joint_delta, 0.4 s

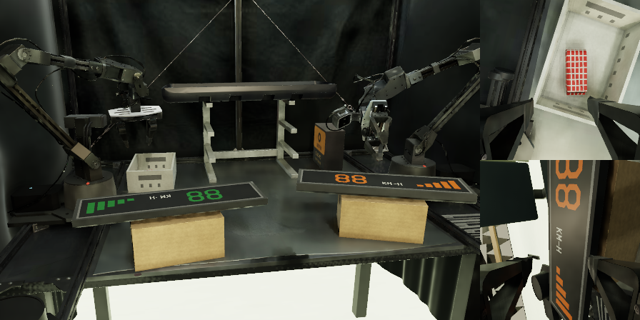R joints -16 -37 62 58 76 -18, -134 -287 183, -80 24 -55, 52 -17 -84, 54. L joints 37 -37 49 18 71 -71, 163 353 150, 29 4 -96, 27 -96 4, 54. Camera -1068 220 459, 95 -14 -29, -15 -99 0

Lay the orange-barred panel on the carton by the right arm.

R504498492495495508499 L500500500500500500501
